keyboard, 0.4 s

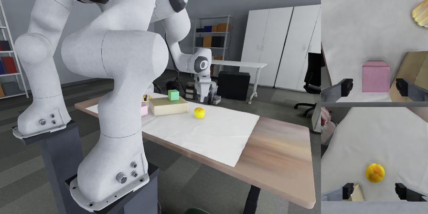R 243 328 1001, 1 100 0, -1 0 -100, 77. L -131 363 1040, -1 100 0, 76 1 65, 77. Camera 455, 0 36 93, 100 0 0

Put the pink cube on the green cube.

L> f36 s1
